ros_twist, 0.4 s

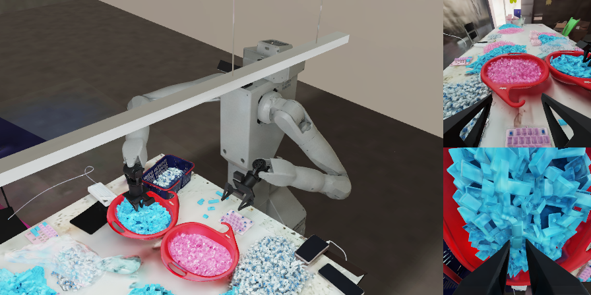R 666 -101 97, 0 0 -100, 100 1 0, 28. L 442 254 188, 93 1 -36, 0 -100 -3, 89. Base. Head 0 55. Camera 1411 1083 1344, -61 -56 -56, -67 74 0

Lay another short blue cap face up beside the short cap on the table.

right_twist: {linear: {x: 0.000, y: 0.002, z: 0.004}, angular: {x: 0.02, y: 0.01, z: -0.01}}
right_gripper: {position: 0.010}
left_twist: {linear: {x: 0.000, y: 0.000, z: 0.000}, angular: {x: 0.00, y: 0.00, z: 0.00}}
left_gripper: {position: 0.089}
cmd_vel: {linear: {x: 0.000, y: 0.000}, angular: {z: 0.000}}
head: {pan: 0.00, tilt: 0.00}
